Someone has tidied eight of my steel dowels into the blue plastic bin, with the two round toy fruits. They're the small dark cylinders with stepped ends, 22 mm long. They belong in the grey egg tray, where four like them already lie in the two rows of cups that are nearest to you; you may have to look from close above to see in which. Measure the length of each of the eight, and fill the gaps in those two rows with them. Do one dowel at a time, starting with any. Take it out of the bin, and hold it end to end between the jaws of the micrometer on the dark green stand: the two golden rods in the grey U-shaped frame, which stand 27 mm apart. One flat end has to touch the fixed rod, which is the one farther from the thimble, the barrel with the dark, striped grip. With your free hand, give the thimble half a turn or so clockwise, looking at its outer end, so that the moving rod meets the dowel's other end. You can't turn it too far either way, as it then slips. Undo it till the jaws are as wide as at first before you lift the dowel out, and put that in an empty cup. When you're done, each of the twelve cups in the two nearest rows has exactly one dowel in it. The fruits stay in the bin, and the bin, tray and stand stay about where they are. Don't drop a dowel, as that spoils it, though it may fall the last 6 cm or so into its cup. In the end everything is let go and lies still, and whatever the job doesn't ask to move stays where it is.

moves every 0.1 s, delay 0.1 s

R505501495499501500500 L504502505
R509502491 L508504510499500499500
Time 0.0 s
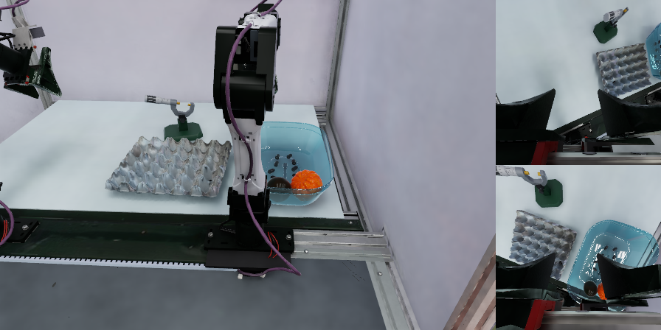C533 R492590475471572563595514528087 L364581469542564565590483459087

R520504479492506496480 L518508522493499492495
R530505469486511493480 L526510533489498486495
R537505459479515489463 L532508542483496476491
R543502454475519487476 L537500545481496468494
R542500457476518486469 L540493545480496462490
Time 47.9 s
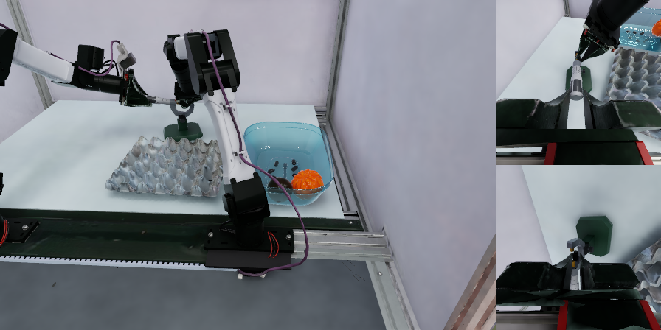C533 R444613520512584554509553416012 L417605512594525524528488405024

R500497502 L505496499413480476490
R500496501 L504496499414480476490
R500496500 L504497500414480476490
R500497500 L504497501414480476490
R500497500 L504498502424482479490
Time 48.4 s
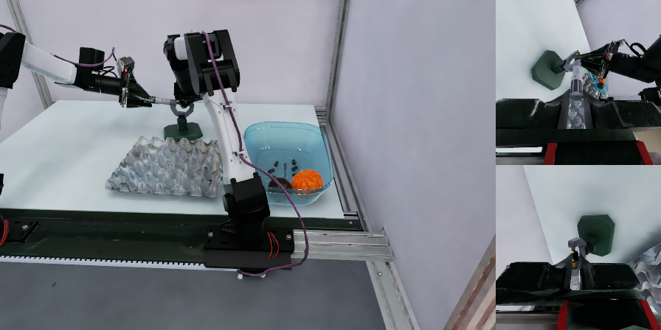C533 R444613521511583554510554416012 L418603512594525526532410471024

R500497500 L503498503433485481490
R501496499 L503499503455490487490
R501496499 L502500505473494492490
R503491496 L502500505487498495490
R504487493502500500490 L502501505495499497490
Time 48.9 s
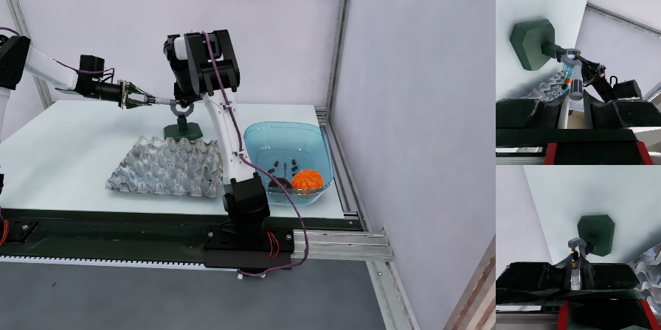C533 R444613521511583554510554416012 L418603512593525525518406529024

R508477480501500500490 L501501505
R512466469500499500490 L501501505
R508463449495495497490 L501501505
R504468431489491494490 L501501505
R497489415481487490490 L501501505503501500490
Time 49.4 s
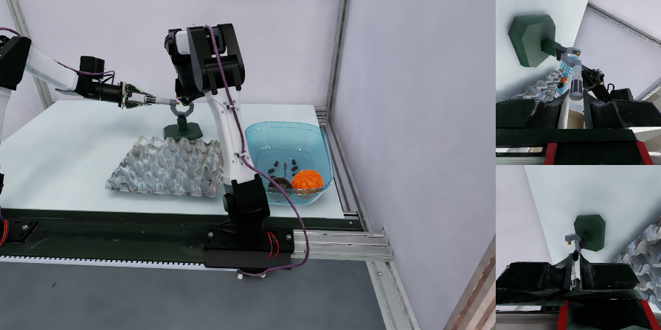C533 R447604511511584553512552416012 L418603512594524524516407533024

R490509404474484487490 L501501505503500500490
R487522401471483485490 L501501505503499501490
R489527400469483483490 L500501506503498502490
R492524402470484483490 L500501505503498502490
R494520404472485484490 L500501505503498502490
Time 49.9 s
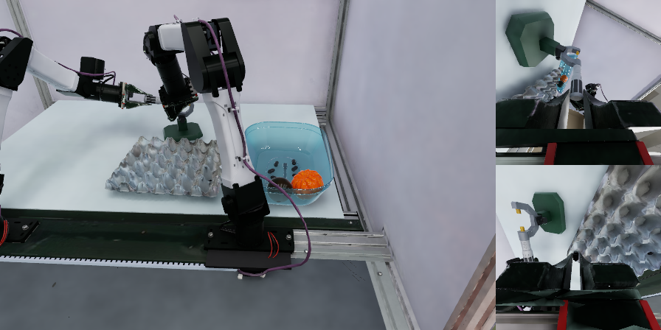C533 R439610478515594530538523410012 L418603512595523522515407532024

R498518413478489488490 L500500505503498501490
R501517421483494491490 L500500505502498501490
R504514440490499494490 L500500505502498501490
R503511457495502497490 L500500504501498501490
R503509474498503498490 L500500504
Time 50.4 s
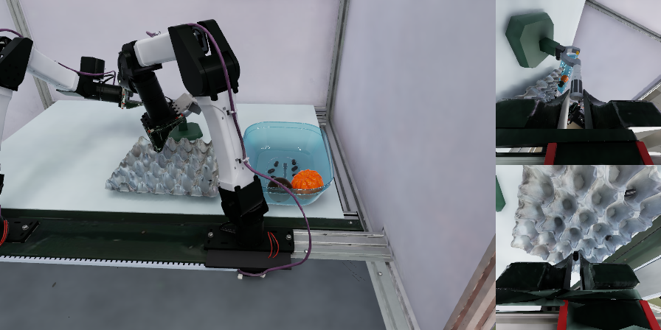C533 R436618452522596515551501414012 L418603512595523522516406531024

R503508484499504499490 L500500504
R501504492500504499490 L500500504
R501501493500503500490 L500500504
R502498494 L500500504
R503498494 L500500504
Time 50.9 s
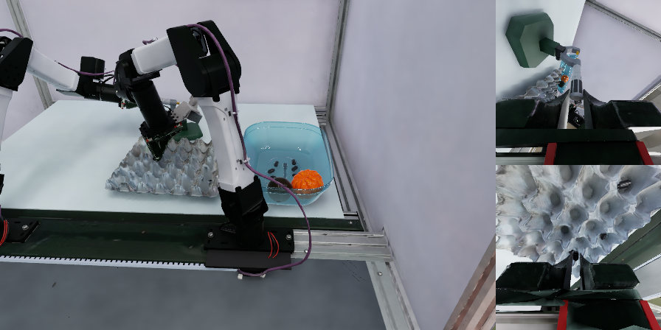C533 R435621449522596514550501413012 L418603512595523522516406531024

R503497494 L500500504
R503497494 L500500504
R504497494 L500500504
R504498494 L500500504
R505499495 L500500504
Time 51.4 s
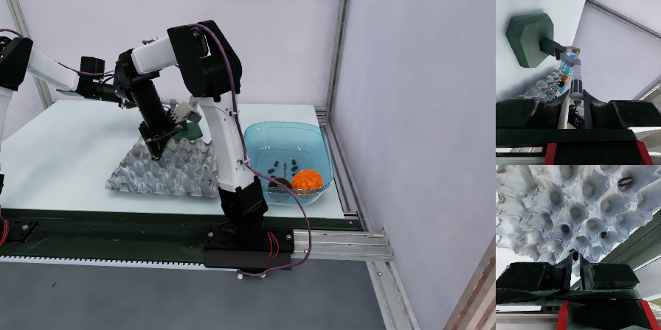C533 R435621449522596515549503413012 L418603512595523522516406531024

R504500496 L500500503
R503501497 L500500503
R502501498 L500500503
L500500503
L500500503
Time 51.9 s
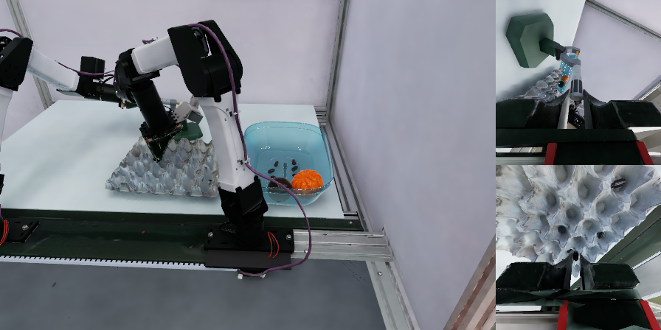C533 R437621448524596513548500412012 L418603512595523522516406531024

L500500503
L500500503
R499506501 L500500503
R499512501 L500500503
R499519501 L500500503
R496522503 L500500503
R494519505 L500500503
R492516507502500502490 L500500503
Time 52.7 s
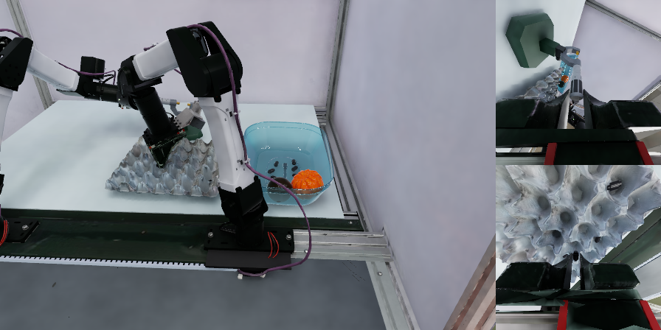C533 R438626446525596512548498412012 L418603512595523522516406531024

R492511507502500502514 L500500503
R493509506502500501507 L500500503
R495508505501500501506 L500500503
R496508504 L500500503
R497508505 L500500503
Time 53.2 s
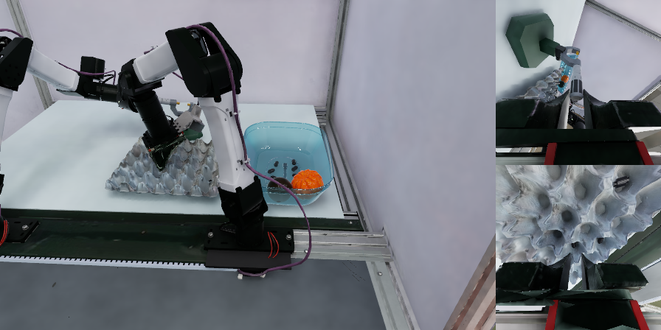C533 R437627447524596513549500413018 L418603512595523522516406531024

R497507505 L500500503
R497507504 L500500503
R498498502 L500500503
R498490501 L500500503
R501471501 L500500503
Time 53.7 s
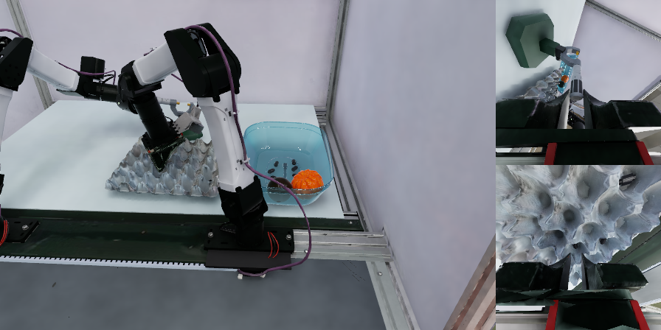C533 R436628447523596514549501413018 L418603512595523522516406531024

R503455501 L500500503
R521456504500498499500 L500500503
R541462506500495498500 L500500503
R567473510501487496500 L500500503
R584479515503479495500 L500500503
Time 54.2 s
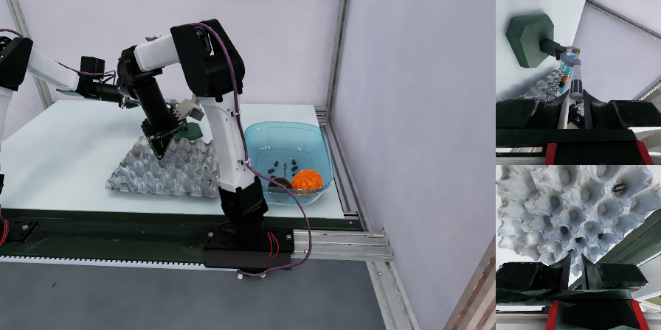C533 R442617450522597514550502414018 L418603512595523522516406531024

R591486518504470494500 L500500503
R587489523507463494500 L500500503
R584491528509458494505 L500500503
R582493529510456494505 L500500503
R582492531510455494505 L500500503
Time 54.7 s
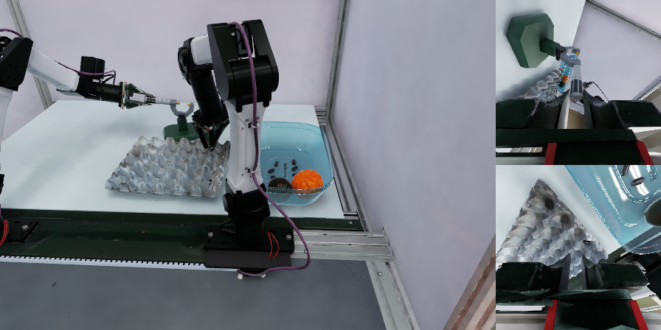C533 R477616455520596522573500432023 L418603512595523522516406531024

R580492532510454494500 L500500503
R578492533511453494500 L500500503
R577492533511452494500 L500500503
R575499533511454495500 L500500503
R575506535511457495500 L500500503
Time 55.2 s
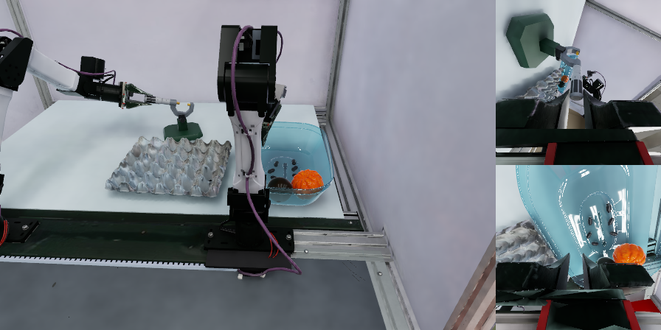C533 R509616462511594534594501467024 L418603512595523522516406531024

R562519534510465496500 L500500503
R551523535511473496500 L500500503
R534520532512481496500 L500500503
R523517528511487496500 L500500503
R514513521510491497500 L500500503
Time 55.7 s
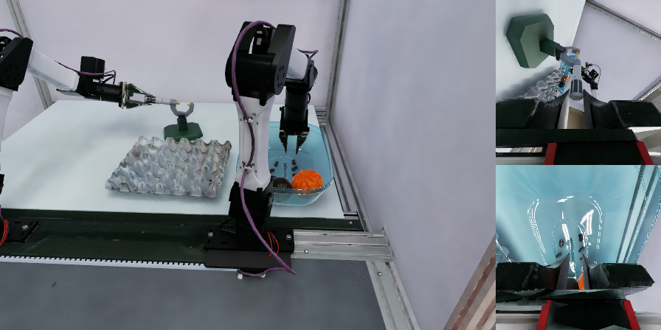C533 R527628467502593537600501493024 L418603512595523522516406531024

R511509516508495498500 L500500503
R510504514507497498500 L500500503
R508501513507498498500 L500500503
R507499511506498499500 L500500502
R506498509505498499500 L500500502
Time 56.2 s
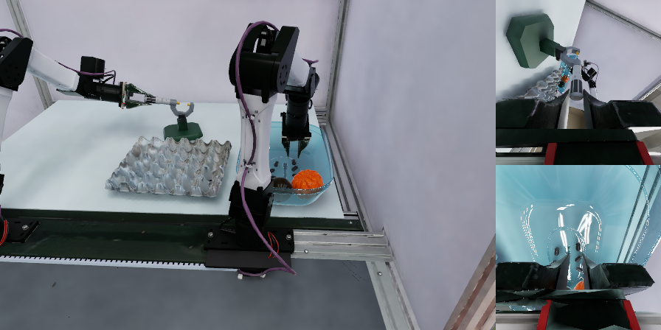C533 R529632469502592540600499496024 L418603512595523522516406531024

R506496509505498499500 L500500503
R506496509505498499500 L500500503
R506496509505499499500 L500500503
R505496508504499500500 L500500503
R503497506503499500500 L500500502
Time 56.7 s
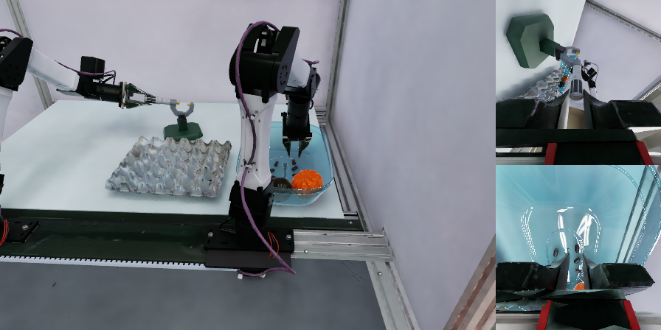C533 R530631470502591542600499497024 L418603512595523522516406531024

R501498504 L500500502
R501498503 L500500502
R501498502 L500500503
R501498501 L500500502
R501498501 L500500502
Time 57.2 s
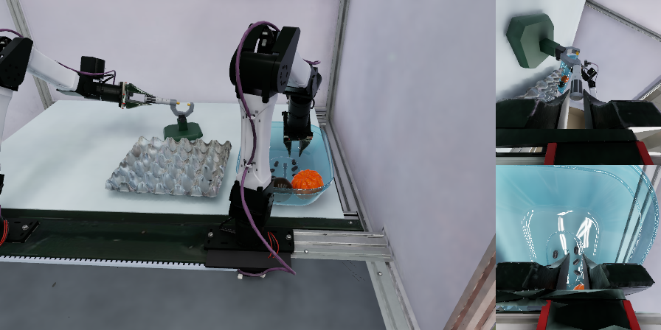C533 R530631471501590544600499498024 L418603512595523522516406531024

R501498501 L500500503
R501498501 L500500502
R501498501 L500500502
R501498501 L500500502
L500500502
L500500502
L500500502
L500500502
R497503499500502500500 L500500502
R495505499 L500500502
R496509498 L500500502
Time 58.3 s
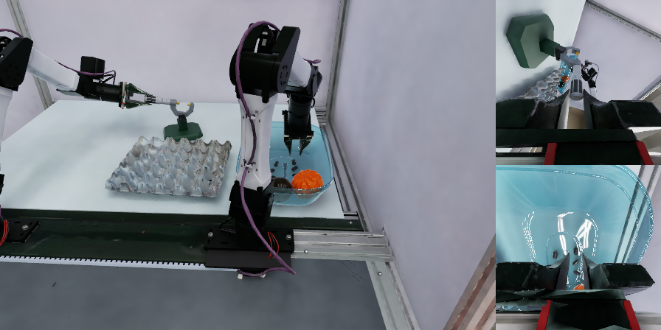C533 R530631472502590544600499498024 L418603512595523522516406531024

R496514498 L500500502
R497518497 L500500502
R496520496 L500500502
R497518497 L500500502
R497515497 L500500502
